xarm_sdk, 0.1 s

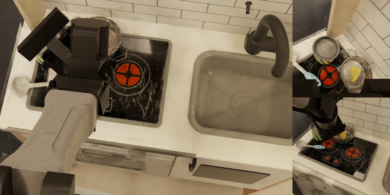R 392 42 74, 58 39 -72, 75 -61 27, 24. Camera 98 -115 876, 29 4 -96, 14 -99 0
arm.set_servo_cartesian([392.1, 42.0, 74.0, 159.1, -39.7, 64.6])
arm.set_gripper_position(281)

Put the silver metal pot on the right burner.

arm.set_servo_cartesian([392.6, 41.3, 75.5, 158.8, -39.4, 63.7])
arm.set_gripper_position(279)
